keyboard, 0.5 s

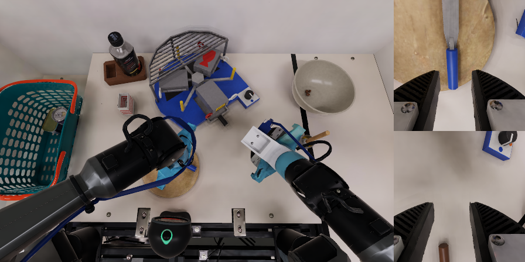R 189 512 126, -2 85 52, 57 -42 70, 39. L -41 517 77, 5 100 5, 47 -7 88, 33. Camera 588, 0 95 30, 100 0 0

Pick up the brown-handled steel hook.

R> d33 s21 k20 e2
